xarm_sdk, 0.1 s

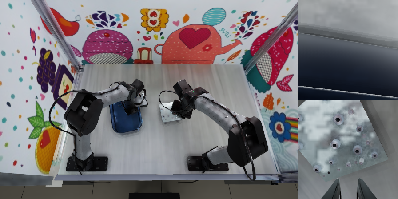R 237 -151 91, 6 20 -98, -36 -91 -20, 20. L 287 98 16, 0 1 -100, -91 -41 0, 2. Camera -90 0 901, 46 -1 -89, 0 -100 1
right.set_servo_cartesian([236.8, -150.6, 91.3, -168.3, 1.2, -21.6])
right.set_gripper_position(169)
left.set_servo_cartesian([286.7, 98.4, 15.7, -180.0, 0.8, -66.0])
left.set_gripper_position(21)

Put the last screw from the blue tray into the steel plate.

right.set_servo_cartesian([236.7, -149.7, 97.9, -167.8, 1.3, -21.6])
right.set_gripper_position(171)
left.set_gripper_position(0)
